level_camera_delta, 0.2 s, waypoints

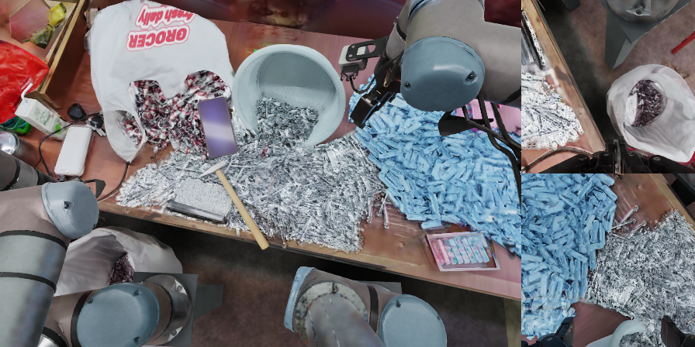R 221 521 331, 0 100 1, -75 0 -66, 88. L -434 628 148, -1 100 -4, -62 -3 -78, 6. Camera 753, -2 94 35, 100 3 0

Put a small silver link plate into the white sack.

R500500500 L427542432503483500494
